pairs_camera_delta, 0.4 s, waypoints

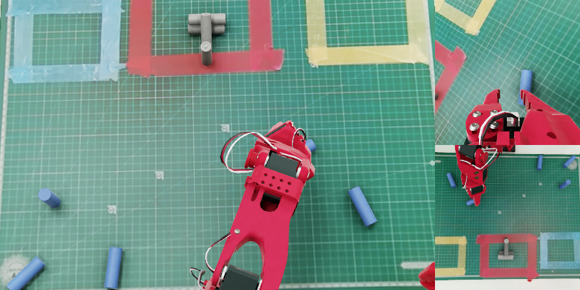R 87 -8 849, 17 -18 97, 55 83 6, 24. Camera 871, -1 -26 -96

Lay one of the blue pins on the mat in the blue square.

position x=+12 y=+11 z=+11 rotation rx=-3.4 ry=-1.2 rz=+6.3 grip=-1
